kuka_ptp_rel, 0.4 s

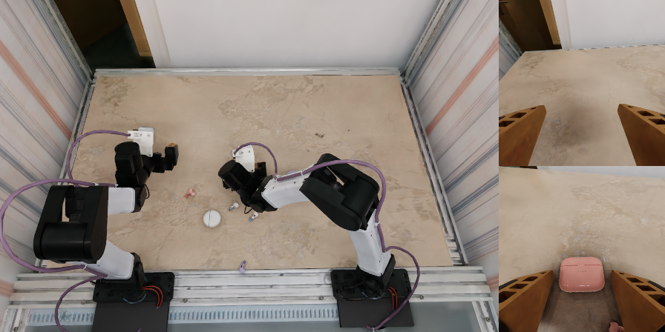R joints 56 119 59 11 35 31, 343 26 21, 79 13 -60, 17 -99 1, 76. L joints -2 87 22 39 4 0, 383 282 92, 90 -9 -43, -10 -100 1, 93. Camera -177 17 950, 49 -1 -87, -2 -100 1

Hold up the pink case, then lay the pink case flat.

R: PTP_REL {A1 -0.13, A2 -0.05, A3 0.13, A4 -0.24, A5 -0.34, A6 -0.01}
R: GRIP(74.8)
